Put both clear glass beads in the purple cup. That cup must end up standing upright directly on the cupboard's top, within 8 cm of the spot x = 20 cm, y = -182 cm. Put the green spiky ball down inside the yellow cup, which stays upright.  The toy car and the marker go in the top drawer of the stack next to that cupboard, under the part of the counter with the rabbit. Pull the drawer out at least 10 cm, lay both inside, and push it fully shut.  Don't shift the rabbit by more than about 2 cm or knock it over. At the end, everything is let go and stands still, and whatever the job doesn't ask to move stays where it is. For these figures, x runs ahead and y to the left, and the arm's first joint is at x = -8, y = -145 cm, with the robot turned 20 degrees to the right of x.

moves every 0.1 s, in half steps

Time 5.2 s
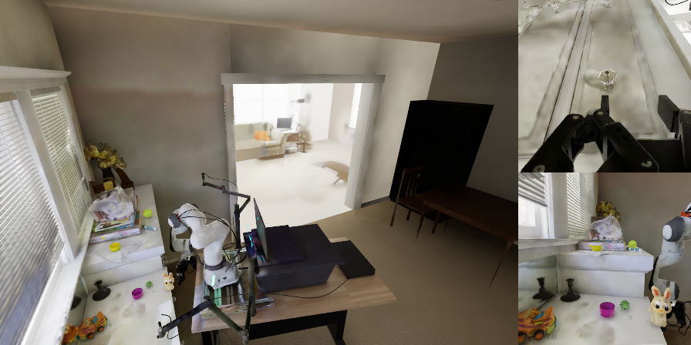C522 R357841573503508400488401492056e372723606

R498536453480508510500
R500532455482508509500
R498524463484510508500
R495516467487510509500
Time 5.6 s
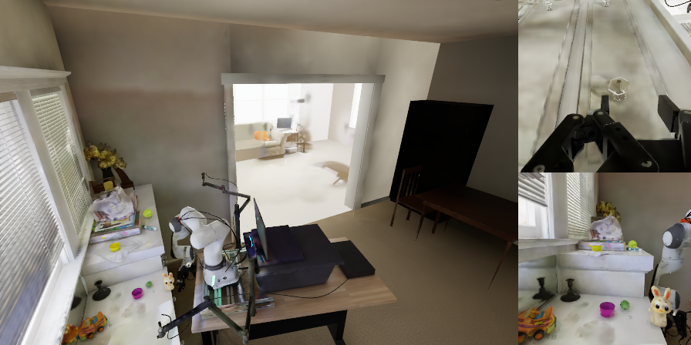C522 R359847563501500400491400500056e373732606

R494512473487510509500
R494508480488508508500
R493506485490508507500
R492504488492508505500
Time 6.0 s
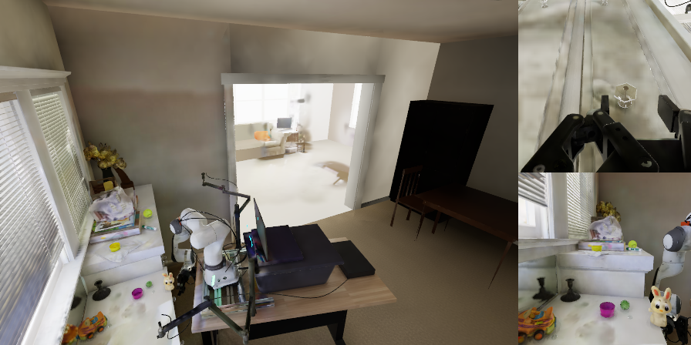C522 R360849559500496400493400504056e374736606

R491502489492508505500
R491502489492508505500
R491504489492508505500
R491502494493506507500
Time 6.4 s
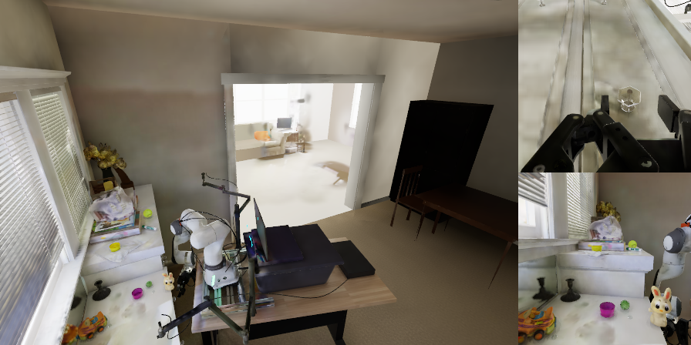C522 R361850556499495400493400506056e374737605

R490500499494506506500e518514512
R489498502496506505500e518510512
R490496507495506503500
R494498509
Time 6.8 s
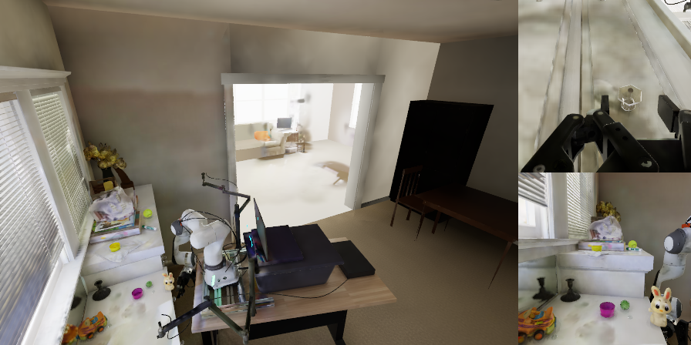C522 R360850555498493400495400507056e375739606

R497498507
R499498506
hold
hold
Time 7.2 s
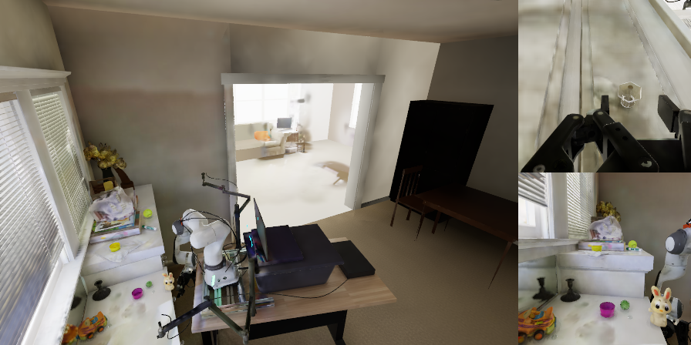C522 R359850556496492400496400508056e376739607

hold
R499496498
R499496498
hold
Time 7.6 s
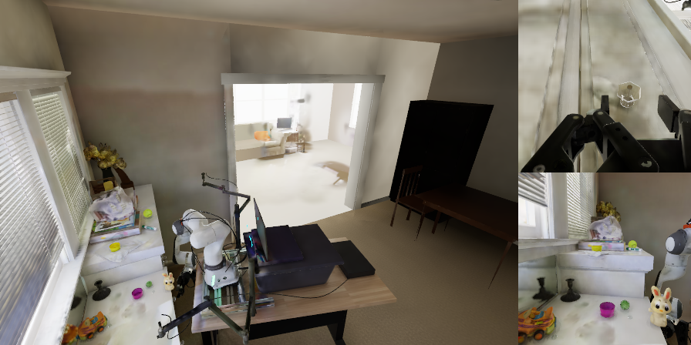C522 R359850556496492400496400509056e377740607

hold
hold
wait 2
R500498481
R500498467
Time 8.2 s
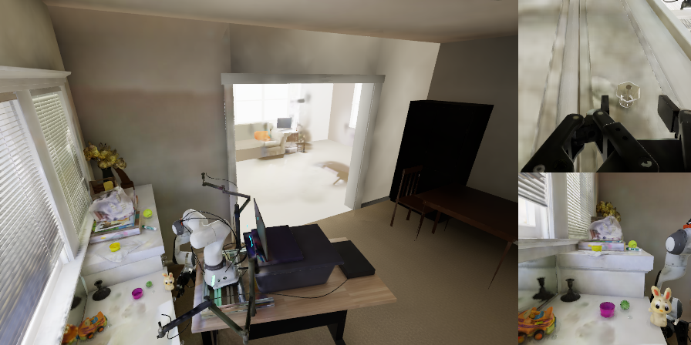C522 R359850556496491400496401509056e377740607

R500496455
R500498460
R501500461
R500502467507502500500
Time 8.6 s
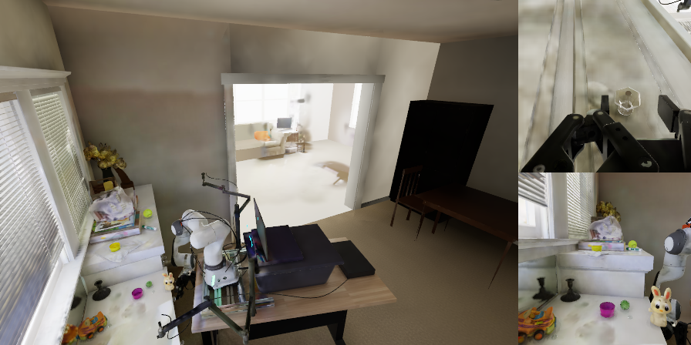C522 R359849551498489401495401511056e375740606

R498502468508504502500
R498502471508504502500
R496500472508504502500
R494498475508504502500
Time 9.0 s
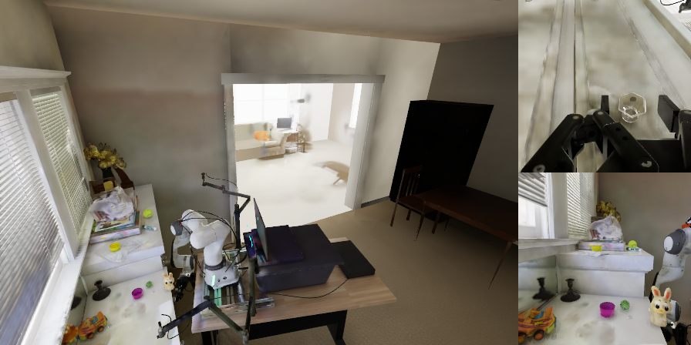C522 R360849548499488401494401512056e375740605

R493498478509506503500
R493496481509506503500
R495496484509506503500
R496496486509506503500
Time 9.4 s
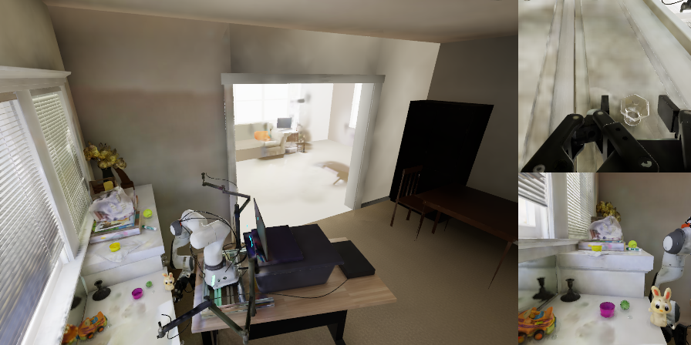C522 R359849546499489401494401511056e374739605

R495496489509506503460
R495496492509506503460
R495496492509504503460
R495496492509504503460
